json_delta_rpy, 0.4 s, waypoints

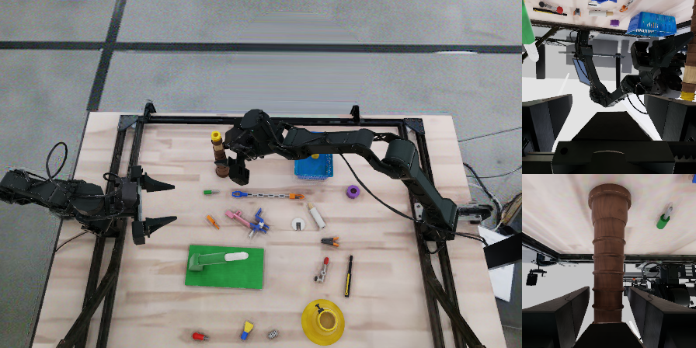R 190 149 106, 4 87 -49, -100 4 -2, 42. L 13 249 196, 17 -96 -20, 98 19 -7, 79. Camera -296 25 1045, 42 0 -91, 1 -100 0

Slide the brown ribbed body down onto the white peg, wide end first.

{"right": {"position": {"x": 0.5, "y": -0.2, "z": 0.7}, "rotation": {"roll": 0.1, "pitch": 0.0, "yaw": -0.2}, "grip": 0.00}, "left": {"position": {"x": -0.1, "y": 0.0, "z": 0.0}}}
